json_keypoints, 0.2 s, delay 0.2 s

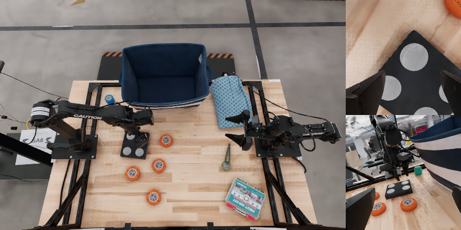R 24 -223 204, 17 99 0, 96 -17 -24, 80. L 46 183 82, 8 -15 -99, -84 -54 1, 55. Camera -301 9 1037, 42 0 -91, -1 -100 -1
{"right": {"points": [4.0, -341.3, 204.1, -23.4, -214.9, 216.1, 72.2, -231.3, 192.5]}, "left": {"points": [36.1, 200.7, 200.1, 14.4, 162.6, 82.4, 77.2, 203.0, 81.4]}}

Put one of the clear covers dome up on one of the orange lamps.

{"right": {"points": [4.0, -341.3, 204.1, -23.3, -214.8, 216.0, 72.3, -231.4, 192.6]}, "left": {"points": [41.3, 191.2, 188.8, 18.4, 159.1, 69.6, 80.0, 200.3, 69.7]}}
